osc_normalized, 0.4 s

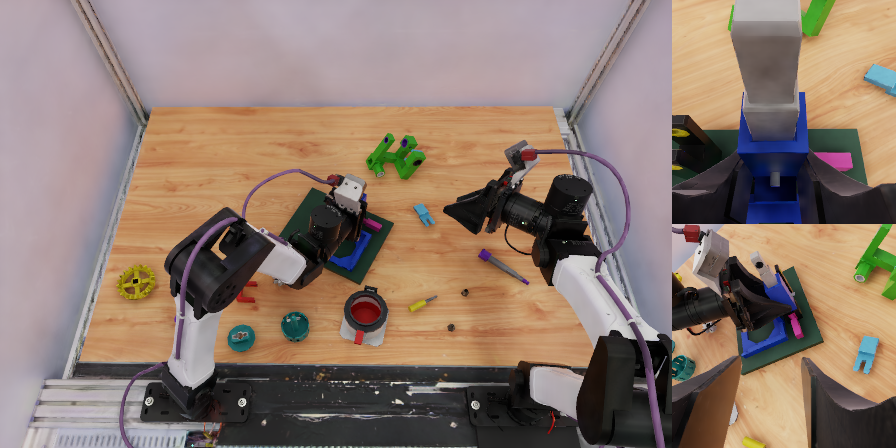R 322 -184 214, 60 78 -17, 68 -61 -40, 47. L 405 0 64, 85 -45 -26, -47 -88 0, 30. Camera -172 22 954, 52 2 -86, 1 -100 -2

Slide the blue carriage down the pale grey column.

[0.000, 0.000, 0.000, 0.000, 0.000, 0.000, -0.08, 0.004, -0.006, 0.012, -0.009, -0.012, -0.001, -0.03]
